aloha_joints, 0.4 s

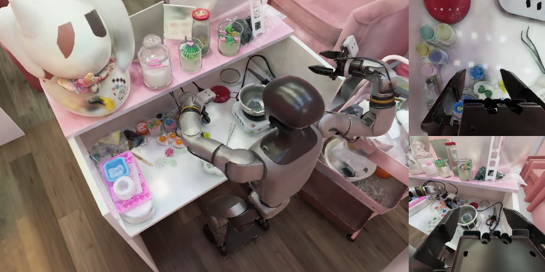R joints 40 -62 -106 -23 82 74 49, 165 -280 331, 88 36 -31, 36 -93 -5, 82. L joints -80 32 -76 40 -30 31 -62, 356 38 43, 3 -42 -91, -99 -11 2, 62. Camera -235 423 1005, 45 -30 -84, -55 -84 1
[-1.400, 0.553, -1.327, 0.695, -0.525, 0.539, -1.075, 0.76, 0.699, -1.079, -1.852, -0.402, 1.438, 1.291, 0.854, 1.00]

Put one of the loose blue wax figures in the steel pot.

[-1.420, 0.514, -1.334, 0.839, -0.502, 0.460, -1.132, 0.77, 0.699, -1.079, -1.852, -0.402, 1.438, 1.291, 0.854, 1.00]
